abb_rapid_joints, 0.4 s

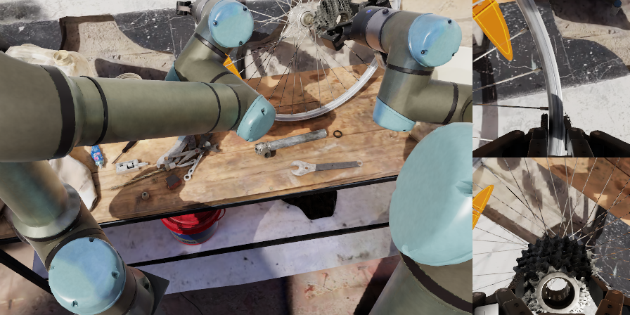R joints 96 -74 106 -183 -64 -41, 674 24 338, 72 53 -45, -69 59 -41, 76. L joints 60 -87 120 -163 -35 -30, 629 349 327, 72 54 -44, -49 84 22, 18. Camera -97 1 841, 54 19 -82, 33 -94 0
T_ROB_R: MoveAbsJ [96.4,-74.1,106.2,-182.7,-64.0,-41.0], vmax, fine, tool0;
T_ROB_R: g_MoveTo 76.3;
T_ROB_L: MoveAbsJ [60.1,-86.8,120.5,-163.5,-34.9,-30.4], vmax, fine, tool0;
T_ROB_L: g_MoveTo 18.3;

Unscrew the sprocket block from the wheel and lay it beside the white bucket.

T_ROB_R: MoveAbsJ [95.4,-72.2,104.6,-176.2,-66.8,-28.9], vmax, fine, tool0;
T_ROB_R: g_MoveTo 36.0;
T_ROB_L: g_MoveTo 0.0;
